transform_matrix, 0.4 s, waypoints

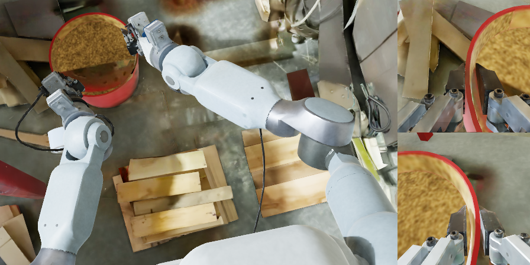R 689 124 171, 67 42 -61, 44 -89 -13, 13. L 596 318 174, 75 28 -60, 43 -89 13, 12. Camera 111 43 1440, 20 -4 -98, -20 -98 0
right matrix: 0.594 0.443 0.672 0.689 0.182 -0.887 0.424 0.124 0.784 -0.129 -0.607 0.171; gripper: 0.013
left matrix: 0.500 0.434 0.749 0.596 0.358 -0.892 0.278 0.318 0.788 0.129 -0.602 0.174; gripper: 0.012

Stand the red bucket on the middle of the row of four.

right matrix: 0.596 0.443 0.670 0.688 0.183 -0.887 0.423 0.124 0.782 -0.129 -0.610 0.189; gripper: 0.000
left matrix: 0.509 0.435 0.743 0.594 0.358 -0.892 0.277 0.317 0.783 0.125 -0.610 0.191; gripper: 0.000
